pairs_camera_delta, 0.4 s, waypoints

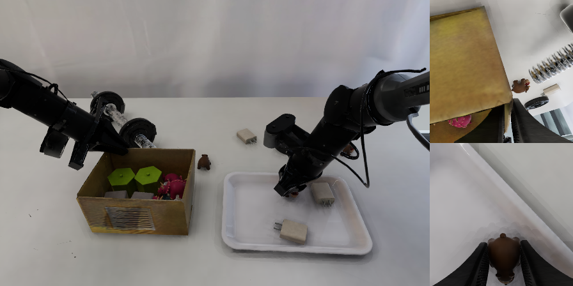R 150 86 591, -24 60 76, 69 -44 57, 28. L -195 10 592, 67 48 57, 5 -80 60, 6. Camera 457, -1 -80 -60

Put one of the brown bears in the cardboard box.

R: position x=-31 y=-43 z=-41 rotation rx=+1.9 ry=+3.2 rz=+6.0 grip=-4 | L: position x=+0 y=+0 z=+0 rotation rx=+0.0 ry=+0.0 rz=+0.1 grip=-5
